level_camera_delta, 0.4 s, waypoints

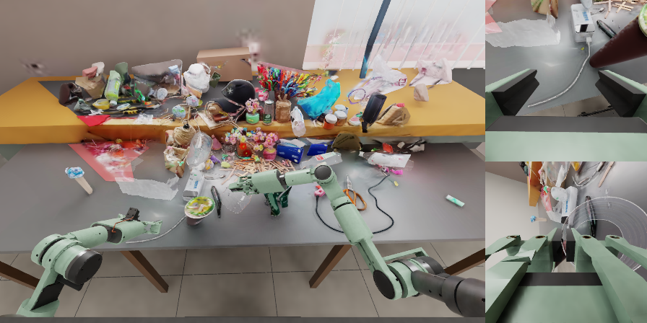R -33 640 506, -86 47 21, 49 87 3, 4. L -328 663 378, 14 77 63, 97 1 -23, 75. Base. Head 0 45. Camera 787, 0 70 71, 100 0 0

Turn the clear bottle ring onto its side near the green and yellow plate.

R516510501472531528496 L500500500500500500500 B500500500 E500500
